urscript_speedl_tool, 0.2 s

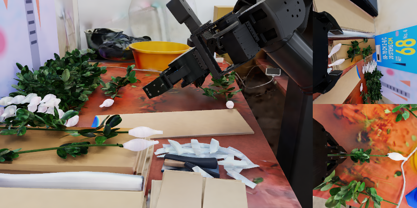R 184 403 1356, -9 97 24, 95 1 33, 6. L -14 212 674, -79 56 25, 30 0 95, 107. Camera 452, 0 34 94, 100 0 0

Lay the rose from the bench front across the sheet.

speedl(in_tool([0.031, -0.005, -0.111, 0.00, 0.00, 0.00]), a=5) # right
rq_move(248) # right
speedl(in_tool([0.000, 0.000, 0.000, 0.00, 0.00, 0.00]), a=5) # left
rq_move(0) # left
